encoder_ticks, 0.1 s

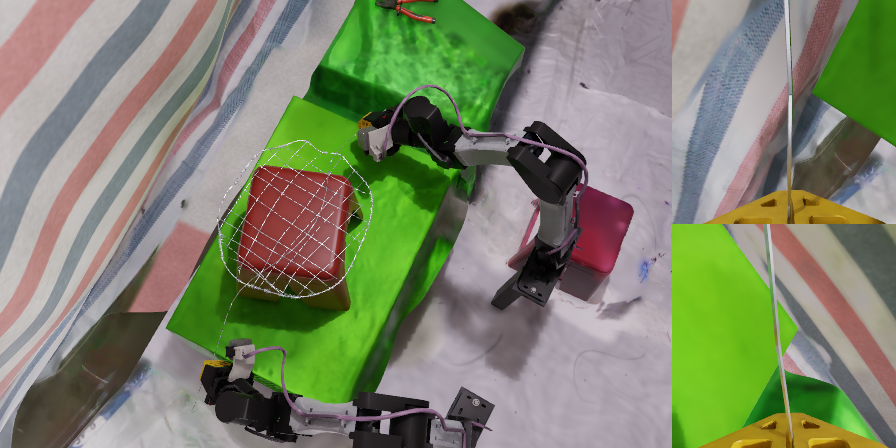R joints -8 109 56 27 -13 -62, 511 -263 119, 90 11 -42, 41 -52 75, 0. L joints 23 116 66 20 29 70, 518 365 111, 89 -15 -43, -44 -51 -73, 0. Camera 212 365 1583, 15 -26 -95, -86 -50 0
1956,3285,2680,2359,1896,1347,0,2313,3365,2802,2274,2382,2844,0

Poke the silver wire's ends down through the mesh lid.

1960,3291,2676,2366,1895,1359,0,2311,3367,2797,2283,2380,2834,0
